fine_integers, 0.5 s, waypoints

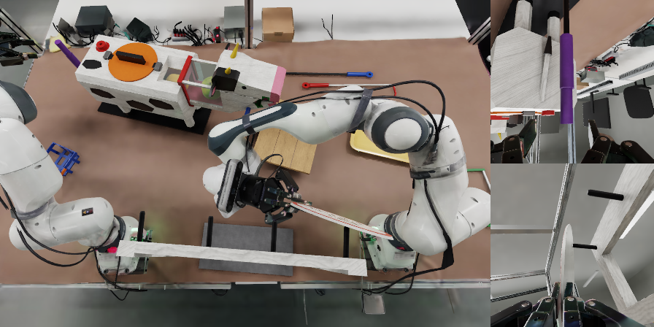R 6 -98 549, -37 -65 66, -93 28 -25, 5. L 623 794 368, 38 -82 -42, 91 42 1, 59. Camera -85 10 1040, 35 2 -94, 0 -100 -2
628,-9809,54855,3183,-8580,12991,535,62350,79411,36761,11278,17472,-7052,5901

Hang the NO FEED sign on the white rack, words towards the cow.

474,-9599,54993,3182,-8537,12991,0,62354,79404,36778,11278,17470,-7053,5864
